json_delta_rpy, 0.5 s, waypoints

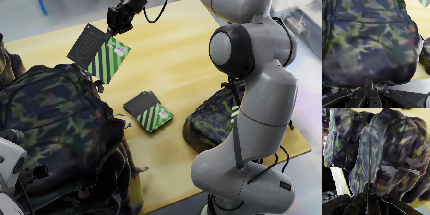R 592 -331 558, 2 85 -53, 1 -53 -85, 2. L 356 96 551, 32 -41 -85, -52 -83 21, 0. Camera -77 119 1252, 41 -43 -81, -72 -69 0

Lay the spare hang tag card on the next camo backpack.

{"right": {"position": {"x": 20.6, "y": 193.3, "z": -16.7}, "rotation": {"roll": -0.9, "pitch": -1.2, "yaw": -1.7}, "grip": 0.00}, "left": {"position": {"x": 0.1, "y": 0.1, "z": 0.0}}}
